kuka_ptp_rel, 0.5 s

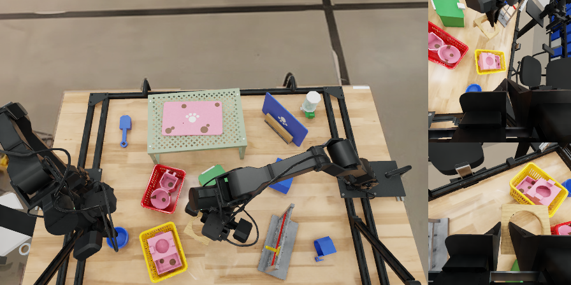R joints 13 124 104 -47 -20 -46, -167 23 109, -40 29 -87, 48 88 7, 13. L joints -51 61 65 -59 -10 -67, -189 267 247, -33 -50 -80, -86 -20 47, 0. Camera -308 7 1020, 43 0 -90, -2 -100 -2

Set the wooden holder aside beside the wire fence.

R: PTP_REL {A1 8.24, A2 1.59, A3 -5.02, A4 1.87, A5 -4.51, A6 -5.56}
R: GRIP(0.0)
